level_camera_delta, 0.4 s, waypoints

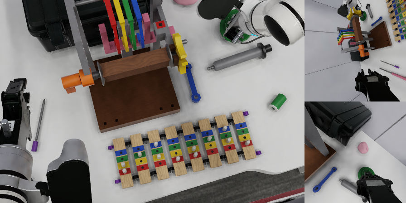R 175 762 453, -5 87 49, 58 -37 73, 11. L -200 588 225, -13 49 86, -2 87 -50, 24. Camera 822, 0 94 34, 100 0 0

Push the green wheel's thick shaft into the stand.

R498464483498497506489 L511495493496516497496
